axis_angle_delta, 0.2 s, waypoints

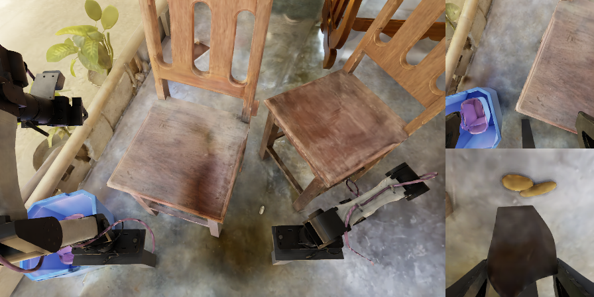R 96 -521 190, -2 1 -100, -91 -42 2, 48. L 270 355 815, 48 1 -88, 2 -100 0, 90. Camera -134 -44 1367, 47 -1 -88, -2 -100 0

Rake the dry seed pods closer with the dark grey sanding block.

right position: 0.4 -0.4 0.5; rotation: -0.20 -0.68 0.71 1.7; gripper: 0.5
left position: 0.0 0.0 0.0
